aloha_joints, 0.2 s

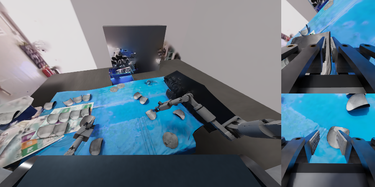R joints -74 78 79 -99 51 71 -16, 531 -150 207, 29 52 -80, 76 -64 -14, 37. L joints 105 88 -56 -90 65 49 -64, 420 459 154, 84 19 -50, -13 -84 -53, 9. Torso joints 257. Base. Camera 57 -2 869, 73 0 -68, 0 -100 0
[1.834, 1.531, -0.983, -1.573, 1.139, 0.849, -1.111, 0.11, -1.291, 1.354, 1.386, -1.732, 0.887, 1.234, -0.282, 0.46, 0.257, 0.000, 0.000, 0.000]

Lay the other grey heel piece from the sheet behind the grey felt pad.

[1.843, 1.494, -0.903, -1.544, 1.273, 0.768, -1.151, 0.00, -1.228, 1.356, 1.313, -1.750, 0.863, 1.286, -0.336, 0.48, 0.257, 0.000, 0.000, 0.000]
